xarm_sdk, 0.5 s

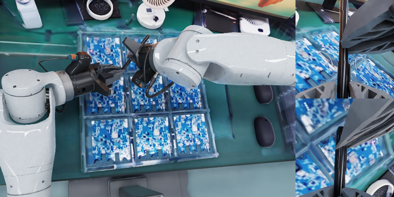R 437 76 154, 42 29 -86, 39 80 46, 9. L 405 115 131, 41 -85 -33, -72 -53 46, 11. Camera 137 183 722, 29 -23 -93, -7 -97 22
right.set_servo_cartesian([437.4, 76.2, 154.2, 152.0, 12.8, 147.1])
right.set_gripper_position(97)
left.set_servo_cartesian([404.9, 115.3, 130.7, 126.0, -55.7, -4.9])
left.set_gripper_position(116)

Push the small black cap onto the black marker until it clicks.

right.set_servo_cartesian([440.7, 64.3, 155.7, 152.6, 12.7, 147.4])
right.set_gripper_position(0)
left.set_servo_cartesian([399.1, 125.4, 134.3, 126.1, -55.9, -5.1])
left.set_gripper_position(432)
